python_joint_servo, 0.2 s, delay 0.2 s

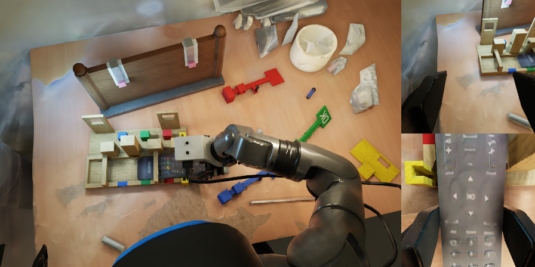R joints -41 -44 41 -16 21 61 38, 247 -78 14, 13 44 -89, 94 -35 -4, 50. L joints 39 41 59 -40 -55 32 -39, 192 251 174, 85 -40 -34, -42 -91 1, 63. Camera 90 -14 687, 32 -14 -94, -40 -92 0
right.servo_j([-0.722, -0.764, 0.709, -0.283, 0.363, 1.062, 0.672])
right.gripper.move(0.050)
left.servo_j([0.678, 0.717, 1.028, -0.690, -0.961, 0.552, -0.686])
left.gripper.move(0.063)

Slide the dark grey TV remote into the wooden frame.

right.servo_j([-0.725, -0.762, 0.714, -0.288, 0.359, 1.072, 0.661])
right.gripper.move(0.063)
